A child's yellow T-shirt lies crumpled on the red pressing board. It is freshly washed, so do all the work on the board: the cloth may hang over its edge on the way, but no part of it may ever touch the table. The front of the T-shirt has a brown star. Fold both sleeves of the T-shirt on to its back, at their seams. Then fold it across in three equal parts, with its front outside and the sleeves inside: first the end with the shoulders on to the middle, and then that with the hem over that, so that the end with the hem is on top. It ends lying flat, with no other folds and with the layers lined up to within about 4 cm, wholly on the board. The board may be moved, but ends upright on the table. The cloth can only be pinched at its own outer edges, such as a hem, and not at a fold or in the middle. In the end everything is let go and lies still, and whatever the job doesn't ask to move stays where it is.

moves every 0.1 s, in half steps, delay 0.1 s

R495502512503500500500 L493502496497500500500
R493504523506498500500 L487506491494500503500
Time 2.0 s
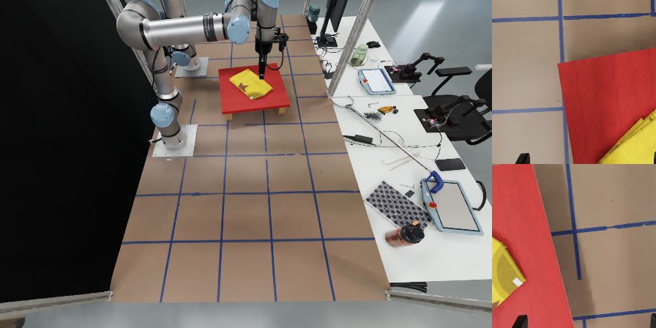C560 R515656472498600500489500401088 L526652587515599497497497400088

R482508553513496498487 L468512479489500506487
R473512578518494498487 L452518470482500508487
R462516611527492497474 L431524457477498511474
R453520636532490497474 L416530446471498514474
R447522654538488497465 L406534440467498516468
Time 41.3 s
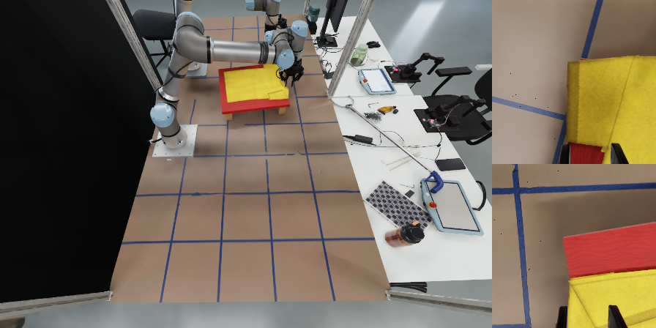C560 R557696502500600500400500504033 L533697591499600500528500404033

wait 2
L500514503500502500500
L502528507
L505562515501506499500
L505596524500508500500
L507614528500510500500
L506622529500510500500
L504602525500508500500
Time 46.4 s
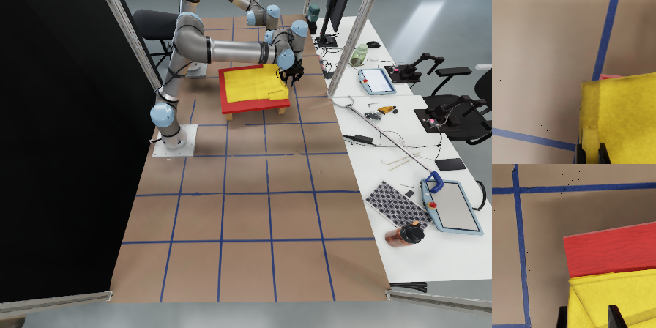C560 R557697502500600500400500504033 L535718596500600500522500402012

hold
hold
hold
hold
hold
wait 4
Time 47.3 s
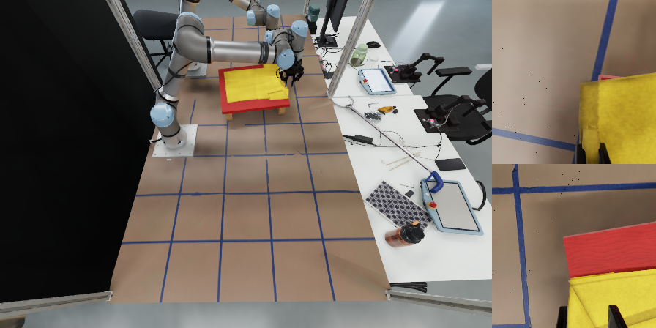C560 R557697502500600500400500504033 L535718596500600500522500402012

hold
L499492499501500499490
L500484497503500497490
L500466492510502495490
L501448487515504492490
L503430476522506490490
L504418466526508489490
L506416452528510490490
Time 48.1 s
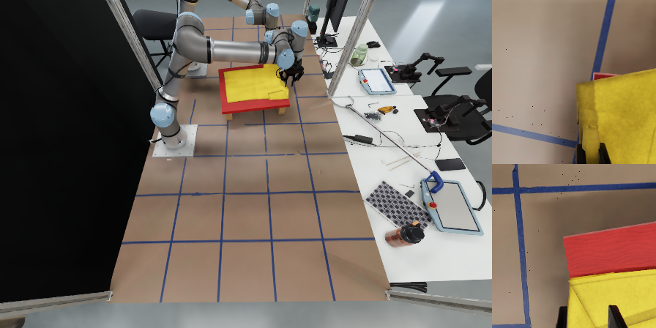C560 R557697502500600500400500504033 L535713594502600506521506402012

L507418439529514491490
L509436427531516493490
L509452419532518497490
L508480416531518501490
L508504416531518504490
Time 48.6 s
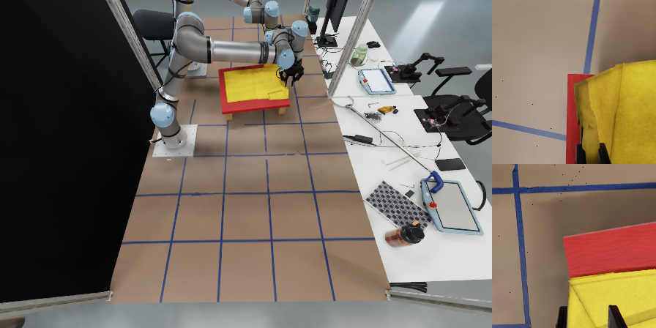C560 R557697502500600500400500504033 L536702584507597523513522403012

L507518426526516504490
L508526437522512506490
L505524453514508505490
L504518466510506504490
L503512476506502503514
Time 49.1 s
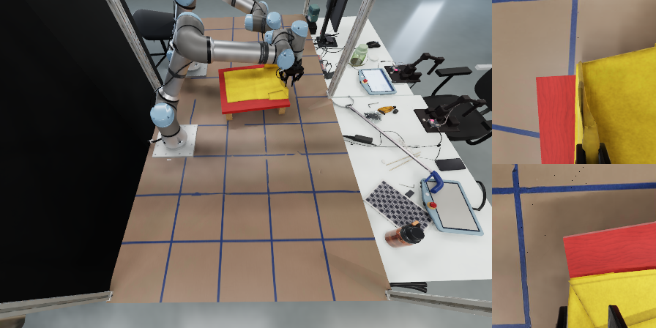C560 R557697502500600500400500504033 L537705575507594533506533406012

L502506480501502501510
L503502476489494501519
L503500470477490501519
R501500501 L505488464460472502520
R502502504 L509478463446458503510
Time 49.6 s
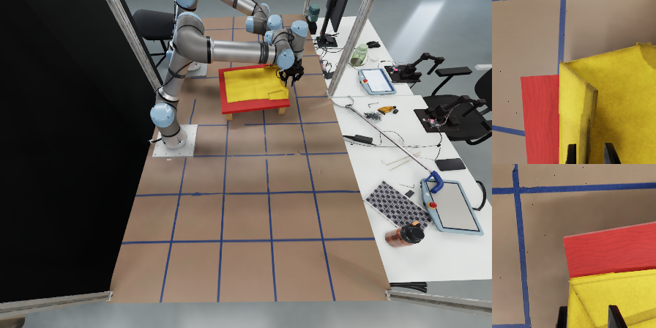C560 R557697502500600500400500504033 L537707570505595529508529405026

R504504514 L520462469442432499507
R505506521 L529452477445412496500
R507512534499502501500 L540458488457386494500
R508514542499504501500 L550468499471368493500
R508516548 L557480506483356495500
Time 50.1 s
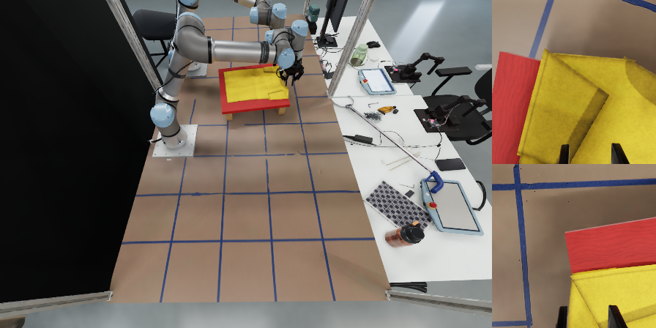C560 R558697505500600500400500504033 L540702567500600506542505409034

R508518553500506500500 L561490510491348498500
R510518555 L563498514496344499500
R510520555 L563500514497340500500
R511518553500504500500 L560502514497350500500
R510518549 L556502513497360500500
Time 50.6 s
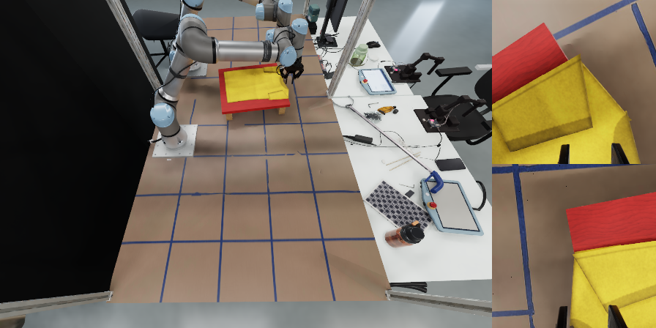C560 R559699512500600500400500507033 L549701568500600500594500466034

R508514542 L546502512500388500500
R506512532499504501500 L536502508500412500500
R503510521 L524502506500442500500
R502508513 L514500505500464500500
R500506508 L507500504500482500500
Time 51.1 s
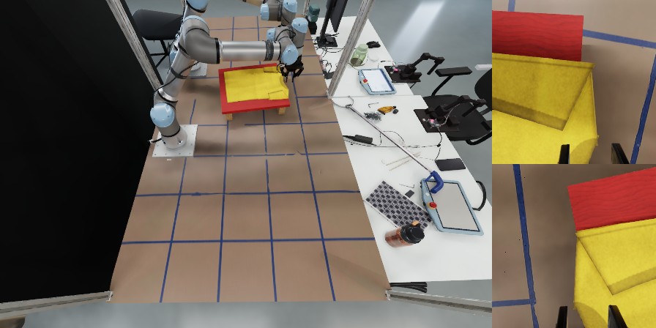C560 R561701518500600500400500509033 L555701569500600500597500523034

R500504506 L504500504500490500500
R500504503
R499504501
hold
hold
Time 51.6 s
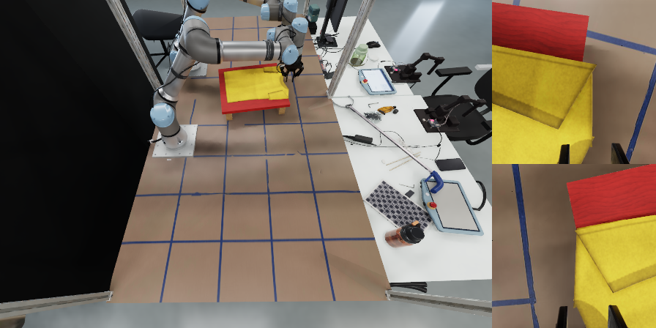C560 R561701518500600500400500509033 L556701569500600500596500527034

hold
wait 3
R500516500 L501514499
R501530501 L501528499
R503562500 L501562499
R504590501501502499500 L500592500
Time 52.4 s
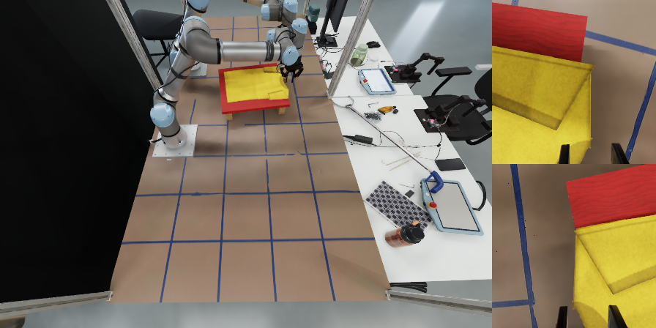C560 R561703518499600499400500509033 L556703570500600500596500527034

R504598498 L500600500
R504598498 L500600500
R503576500 L500578500
R501554499 L500556500
R501532499 L500534500
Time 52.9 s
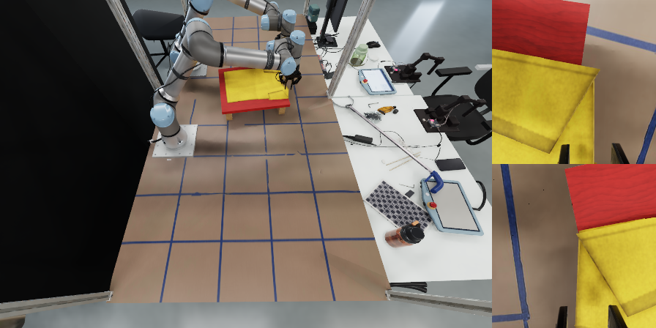C560 R561716519500600500400500510033 L557715570500600500596500527034

R501518499 L500520500
R503508497 L500512500
R503504497 L497506500
L497504500
hold
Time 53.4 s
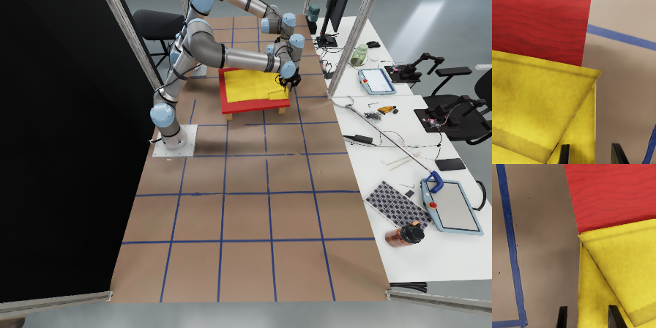C560 R561719518500600500400500510033 L557719570500600500596500527034

hold
hold
hold
R499494501 L501494499500498500500
R499492501 L501492499
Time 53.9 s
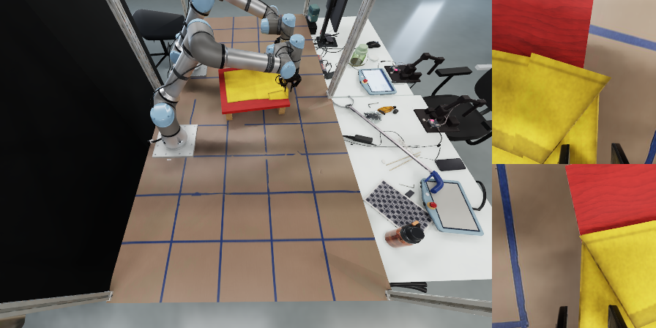C560 R561719518500600500401500510033 L556719570500600500596500527034

R499492501500502500467 L501492499500496500466
R500492503500502500467 L503492500500498500466
R501492501500502500467 L503494500500498500466
R501492501 L503494500
R501494501500500500474 L503496500500500500476
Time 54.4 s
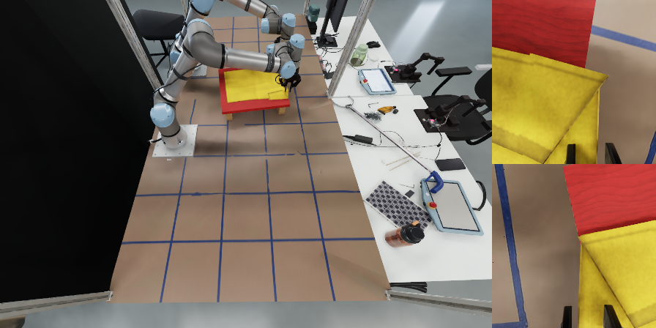C560 R561719518500600500401500511012 L556719570499600500596501528012

R501494501500500500488 L501496499500500500489
R500496503500500500489 L501498499500500500489
R500498503500500500489 L500498500500500500489
hold
hold
